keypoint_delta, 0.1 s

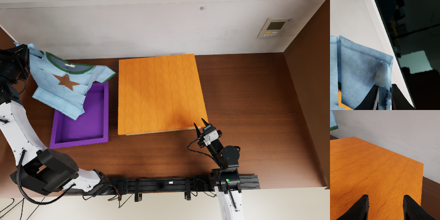R 136 715 266, -46 4 89, 86 -24 45, 35. L -491 472 451, 7 14 99, 33 -94 11, 14. Camera 918, -1 91 42, 100 1 0

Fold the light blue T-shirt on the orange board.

R500500500504498502496501498 L500462484514497496524471503
